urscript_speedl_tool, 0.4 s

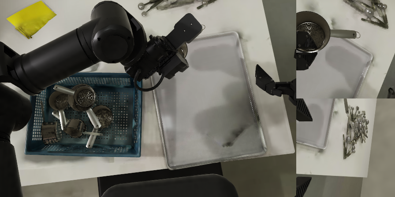R 314 716 253, -29 58 76, 93 -1 36, 108. L 65 750 259, 29 91 29, 61 6 -79, 7. Camera 862, -4 98 19, 100 4 0

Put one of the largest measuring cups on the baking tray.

speedl(in_tool([0.000, 0.000, 0.000, 0.00, 0.00, 0.00]), a=5) # right
rq_move(0) # right
speedl(in_tool([-0.023, 0.008, 0.070, 0.01, -0.01, 0.02]), a=5) # left
rq_move(255) # left
